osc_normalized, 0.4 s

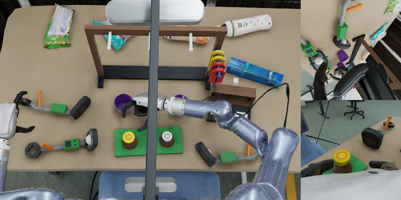R 329 65 89, -66 61 -44, 68 73 1, 63, tips -14 82 141, -25 130 153, -27 73 96, -43 81 86, -57 79 69. L 331 389 179, 50 -63 -59, 83 16 53, 99, tips 29 60 145, 40 150 147, 37 72 86, 53 78 76, 67 77 62. Camera -72 0 1278, 38 0 -93, 1 -100 0

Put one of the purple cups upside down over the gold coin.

[0.298, 0.053, 0.084, -0.307, -0.298, -0.114, -0.64, -0.006, -0.037, 0.028, 0.003, 0.050, 0.000, 0.000, 0.000, 0.000, 0.000, 0.000, 0.000, 0.000, 0.000, 0.000, 0.000, 0.000, 0.000, 0.000, 0.000, 0.000, -1.00, 0.000, 0.000, 0.000, 0.000, 0.000, 0.000, 0.000, 0.000, 0.000, 0.000, 0.000, 0.000, 0.000, 0.000, 0.000]
